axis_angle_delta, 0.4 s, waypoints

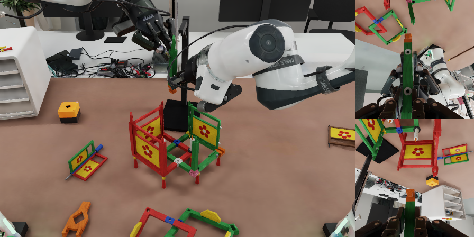R 248 1 404, 66 48 -58, -64 76 -10, 16. L 249 14 481, -54 -54 -65, 64 -76 10, 15. Camera -502 0 817, 81 -1 -59, 0 -100 1

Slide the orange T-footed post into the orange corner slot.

right position: -0.1 0.0 0.1; rotation: 0.55 -0.15 0.82 0.6; gripper: 0.0
left position: 0.0 -0.1 0.0; rotation: -0.37 0.74 0.57 0.3; gripper: 3.0
